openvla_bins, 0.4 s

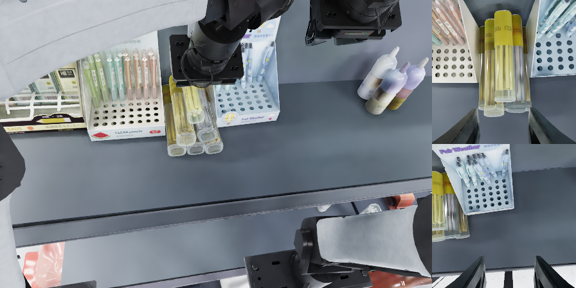R 160 -158 447, -12 14 98, 99 -3 13, 43. L -29 -114 514, -19 11 97, 98 -8 20, 43. Camera 546, 8 -57 -82

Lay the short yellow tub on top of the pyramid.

128 128 128 128 128 128 109 128 128 127 128 128 130 111
